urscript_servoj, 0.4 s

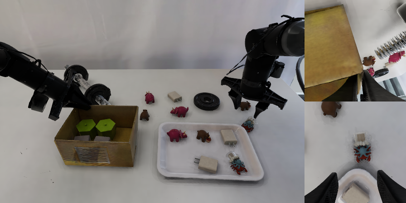R joints 6 120 -90 -8 57 55, 446 -285 88, 18 -18 -97, -70 -71 0, 50. L joints -1 126 -93 -52 67 -55, 458 184 95, 17 -66 -73, 96 -5 27, 6. Camera -8 -16 457, 80 1 -60, 0 -100 -1
servoj([0.1064, 2.0932, -1.5739, -0.1365, 0.9997, 0.9675]) # right
rq_move(128) # right
servoj([-0.0095, 2.1962, -1.6182, -0.9046, 1.1739, -0.9624]) # left
rq_move(240) # left

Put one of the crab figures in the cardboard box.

servoj([0.0708, 2.1239, -1.5901, -0.1551, 0.9720, 0.9778]) # right
rq_move(129) # right
rq_move(252) # left
